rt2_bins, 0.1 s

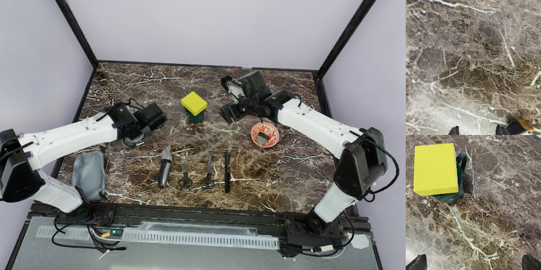R 377 -97 174, 48 42 -77, 65 -76 0, 88. L 259 233 145, 43 23 -87, 46 -89 0, 32. Camera -121 -11 866, 48 1 -88, 5 -100 1

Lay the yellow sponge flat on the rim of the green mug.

1 128 128 128 128 128 128 10 128 128 128 128 128 128 165
